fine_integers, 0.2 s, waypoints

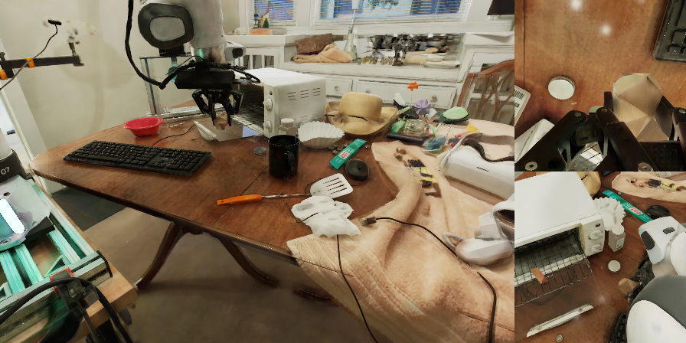R 506 -85 122, 23 13 -97, -49 87 0, 39. Camera 12 -657 353, 66 59 -47, 66 -75 -2
50614,-8452,12213,-7385,27893,980,3921

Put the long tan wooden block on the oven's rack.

53908,-6885,12090,-6073,28385,769,0
